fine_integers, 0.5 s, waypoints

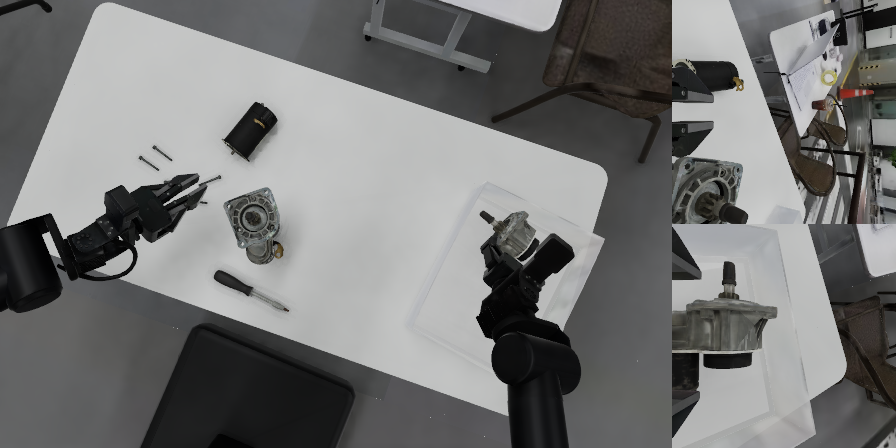R 593 -399 111, 54 -15 -83, -31 -95 -3, 88. L 491 199 206, 79 -45 -42, -50 -87 -1, 17. Camera 430 -98 1156, 9 4 -99, 36 -93 0
59328,-39921,11121,29092,-4676,8891,8762,49139,19860,20555,23531,-6356,15141,1704

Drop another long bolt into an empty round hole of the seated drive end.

59321,-39929,11123,29082,-4694,8876,8818,48233,21410,18523,28228,-210,13573,1739
